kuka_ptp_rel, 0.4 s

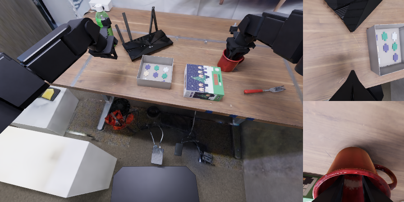R joints -71 24 93 -20 -92 7 69, 724 -362 56, 1 0 -100, 5 -100 0, 30. L joints 49 -32 -51 79 68 17 -69, 667 174 117, 30 -34 -89, -29 -92 26, 0. Torso joints 16. Base. Camera 219 24 516, 50 0 -87, -1 -100 0

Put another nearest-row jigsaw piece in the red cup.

R: PTP_REL {A1 -3.29, A2 4.13, A3 0.00, A4 -7.09, A5 0.00, A6 -4.25, A7 4.94}
R: GRIP(29.2)
SET_base({forward 0.0, left 0.0, turn_left 0.09})
